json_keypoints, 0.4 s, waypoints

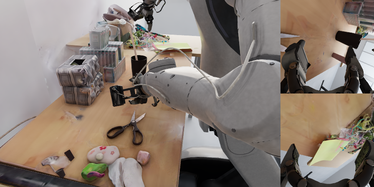R 376 -493 254, 26 -30 -92, 69 -61 39, 116. L 298 66 113, 52 -63 -57, 32 -47 82, 74. Camera 132 714 484, 18 -85 -50, -98 -22 1
{"right": {"points": [345.1, -457.0, 364.2, 328.6, -451.7, 227.3, 423.0, -534.1, 280.4]}, "left": {"points": [235.3, 141.8, 181.1, 313.2, 43.5, 151.5, 283.3, 87.8, 74.4]}}

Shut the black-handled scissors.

{"right": {"points": [344.8, -457.2, 364.0, 329.0, -452.4, 227.2, 422.6, -534.6, 280.7]}, "left": {"points": [246.7, 129.9, 180.9, 326.9, 65.5, 101.8, 253.1, 109.3, 52.9]}}
